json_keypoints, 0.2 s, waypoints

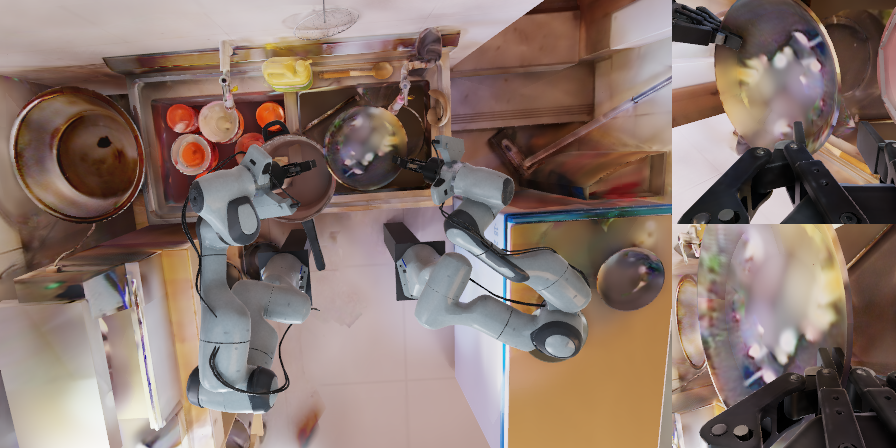R 413 -148 316, 27 71 -66, -12 -65 -75, 6. L 417 117 421, 13 -66 -74, -14 72 -67, 43. Camera 453 31 1525, -18 1 -98, -7 -100 0
{"right": {"points": [380.8, -232.8, 394.6, 414.5, -139.6, 325.8, 411.4, -156.5, 306.2]}, "left": {"points": [401.5, 196.3, 509.7, 412.4, 139.8, 399.7, 421.4, 93.9, 442.4]}}

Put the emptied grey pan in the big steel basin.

{"right": {"points": [376.5, -230.7, 396.7, 411.8, -138.3, 328.0, 409.4, -151.2, 312.4]}, "left": {"points": [405.9, 195.7, 509.5, 416.4, 138.6, 399.7, 425.5, 92.5, 443.2]}}
